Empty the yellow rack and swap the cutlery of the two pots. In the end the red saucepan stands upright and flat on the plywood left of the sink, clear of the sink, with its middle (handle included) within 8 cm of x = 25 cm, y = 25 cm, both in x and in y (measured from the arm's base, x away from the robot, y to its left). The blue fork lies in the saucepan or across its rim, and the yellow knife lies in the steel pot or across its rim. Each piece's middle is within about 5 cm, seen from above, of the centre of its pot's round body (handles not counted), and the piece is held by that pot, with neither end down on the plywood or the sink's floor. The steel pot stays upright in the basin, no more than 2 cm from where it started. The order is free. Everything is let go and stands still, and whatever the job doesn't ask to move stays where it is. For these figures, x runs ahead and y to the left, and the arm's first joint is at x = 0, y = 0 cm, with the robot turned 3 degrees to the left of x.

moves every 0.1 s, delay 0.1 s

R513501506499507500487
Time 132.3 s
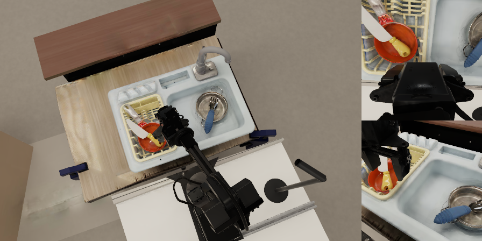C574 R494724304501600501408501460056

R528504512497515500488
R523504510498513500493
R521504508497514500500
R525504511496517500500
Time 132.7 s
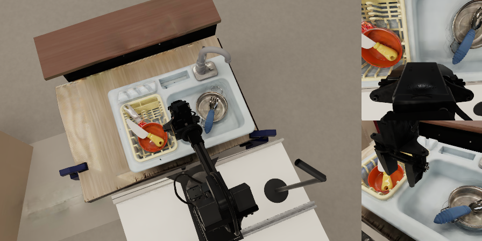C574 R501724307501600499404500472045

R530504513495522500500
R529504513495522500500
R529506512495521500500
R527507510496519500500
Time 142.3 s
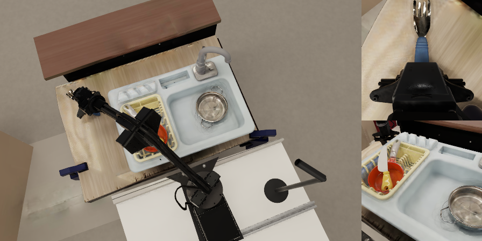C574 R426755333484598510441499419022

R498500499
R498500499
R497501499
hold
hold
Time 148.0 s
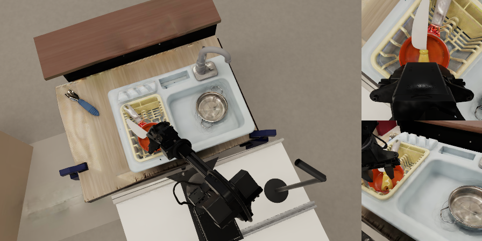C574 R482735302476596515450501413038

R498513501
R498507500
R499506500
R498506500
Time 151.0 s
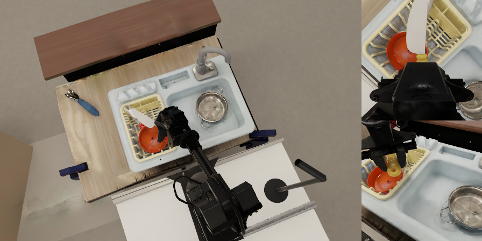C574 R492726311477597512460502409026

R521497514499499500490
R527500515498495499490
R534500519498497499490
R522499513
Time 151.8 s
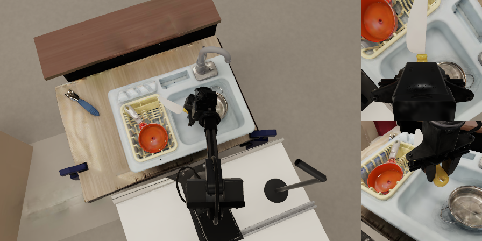C574 R512726322479598508472502404026

R523503512498499499490
R527507515499496499490
R531509516499497499490
R522506510
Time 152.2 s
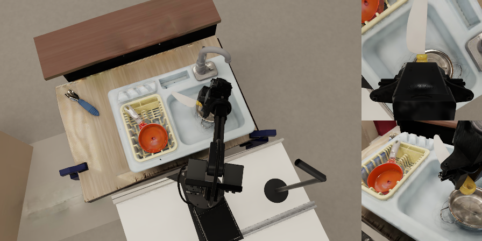C574 R519728327480598506476501403026

R512510506499499499490
R507515504
R506516503
R506514502
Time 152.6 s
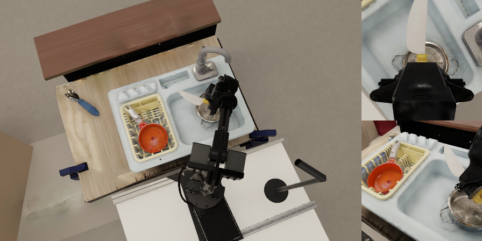C574 R523732330480598505478500403026

R505511501500500500490
R505509500
R504509500499500500490
R504508501
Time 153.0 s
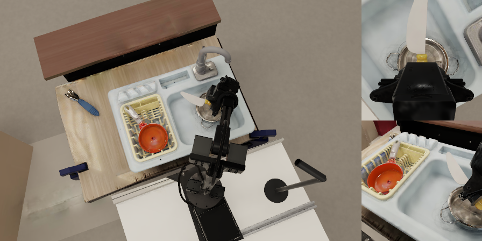C574 R525736330481598505479501402026

R503508501
R503508500500499500490
R502505500
R502502500
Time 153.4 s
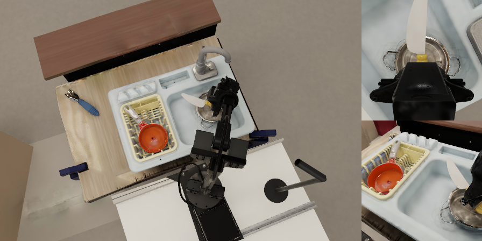C574 R526739331482598504481500402026

hold
R502500501
R502500501
R502500500
hold
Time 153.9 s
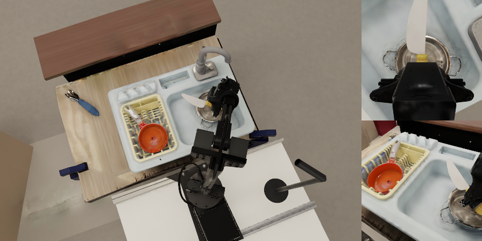C574 R526739331482598504481500402026

hold
hold
R500507500
R500513500
R500514500
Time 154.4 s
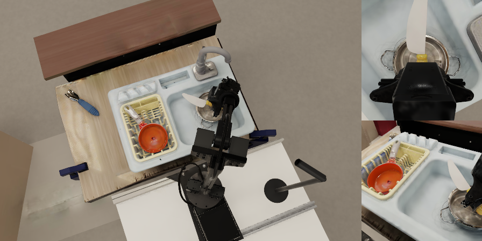C574 R526741331482598505480501402026

R500509499
R500507499
R500507499
R500508499
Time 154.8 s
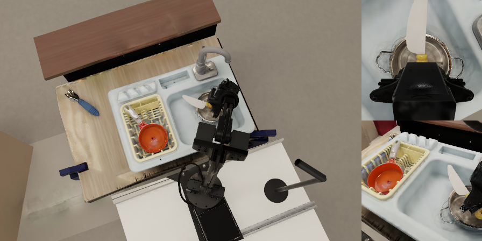C574 R526744331482598504480501402026

R500508499
R500508499
R499508499
R500505498
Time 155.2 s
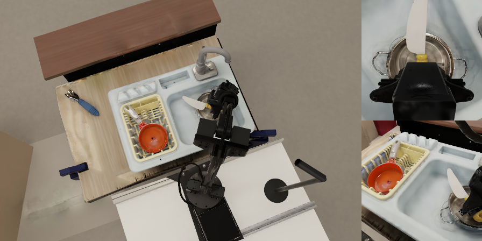C574 R526747331481598505480501402026

R500502498
hold
hold
R499501499500501500516
R499501499500501500516
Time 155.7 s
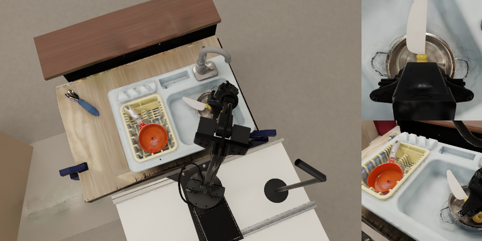C574 R526748331481598505480501402027

R500500499500500500514
hold
hold
hold
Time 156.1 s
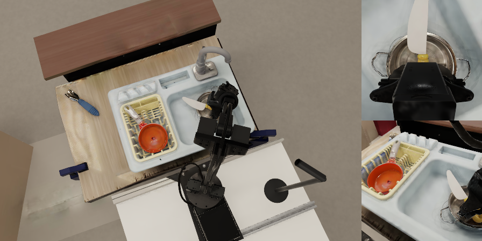C574 R526748331481598504480501402041

hold
R500482501
R500464500
R495450499500505500500
R491443501502509498500
R478461497502509499500
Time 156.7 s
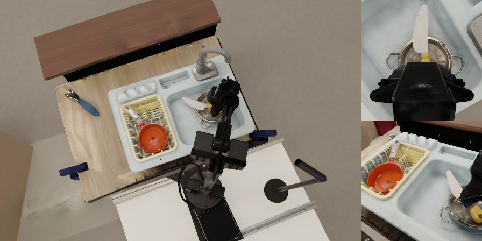C574 R525732329480598504470498405041

R467480496502508499500
R463491492500508499500
R475495493500504499500
R476497493500504499500
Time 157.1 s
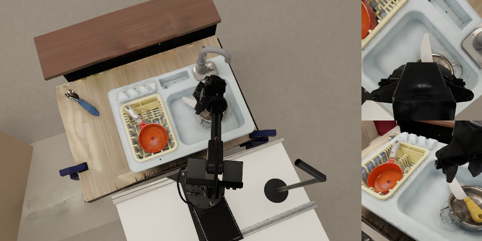C574 R514726328481598508459499409041

R470499492500508499500
R463500490501508500500
R475499494501505499500
R475499493501505499500
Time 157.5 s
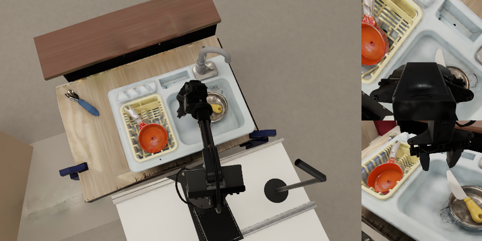C574 R501726324482598509447498415041

R469500492501508499500
R462500491501508499500
R474499494501504499500
R474499494501503500500
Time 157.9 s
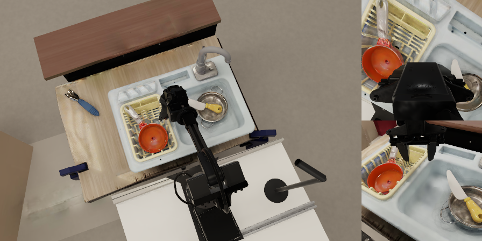C574 R491726322484598511437498422041

R469499494501507500500
R465500491501506499500
R473500495501504499500
R479504496
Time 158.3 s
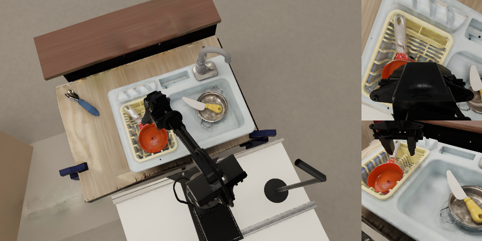C574 R479727318486598512428498430041

R483506498501501500500
R485507498501501500500
R487505498501501499500
R489504499
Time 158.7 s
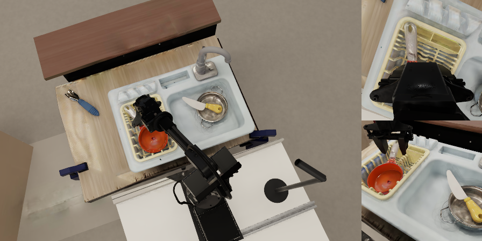C574 R475729317486598513426498433041

R490503499
R491503499501500500500
R491503500
R491503500
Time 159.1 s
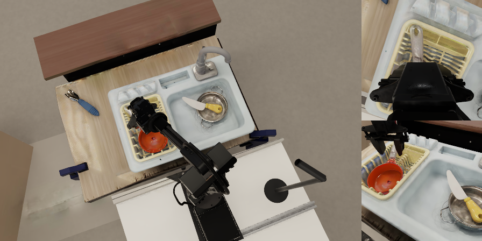C574 R471731316487598513425498434041

R492502500501500500500
R495500500
R497499501
R497499502
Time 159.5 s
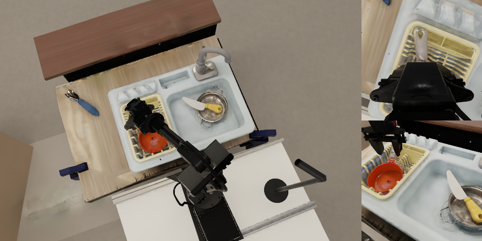C574 R470731315487598513424498435041

R497499502
R498499501
hold
hold
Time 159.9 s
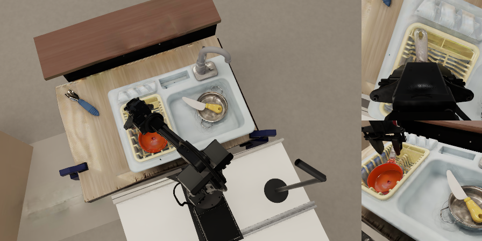C574 R469731316487598513425499434041

hold
hold
R499505501501500500488
R499509502501500500488
R499510501500500499493
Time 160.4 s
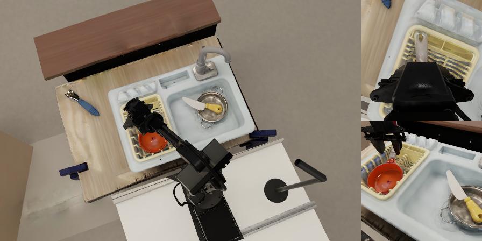C574 R468732317486598515425499434030

R500507500
R500506499
R500508500
R500509500
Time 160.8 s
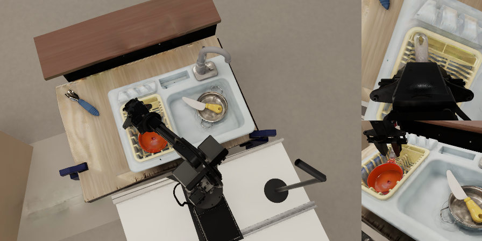C574 R468734317486598516425500434030

R501509499
R501507499
R502505498
R502503497
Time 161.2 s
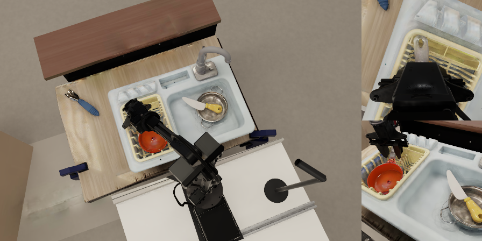C574 R467736318486598516425500434030

R502503498
R502502498
R502502497
R502502497
R501501498
hold
